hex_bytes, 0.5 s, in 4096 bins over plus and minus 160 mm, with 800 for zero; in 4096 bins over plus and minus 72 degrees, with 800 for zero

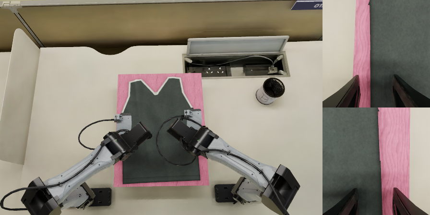R 129 996 226, 10 90 42, 99 -13 5, 40. L -147 992 208, -15 90 42, 99 13 8, 40. Camera 1126, 0 95 31, 100 0 0

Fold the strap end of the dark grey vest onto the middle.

7FA7FF80480080080096D7F57FE8008007FD804973
